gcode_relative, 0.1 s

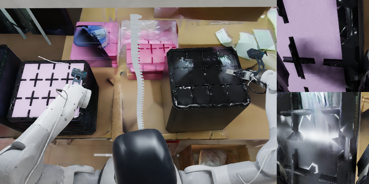R 501 -474 337, 61 35 -71, 6 -91 -40, 114. L 407 325 289, 41 32 -86, -12 -91 -40, 112. Camera -5 -4 1216, 42 1 -91, 0 -100 -1

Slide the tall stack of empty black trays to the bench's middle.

T1 G91 G1 X-0.5 Y1.6 Z-0.1 A0.2 B0.2 C0.1 S107.7
T2 G91 G1 X-0.1 Y1.1 Z0.0 A0.0 B0.0 C0.0 S107.6
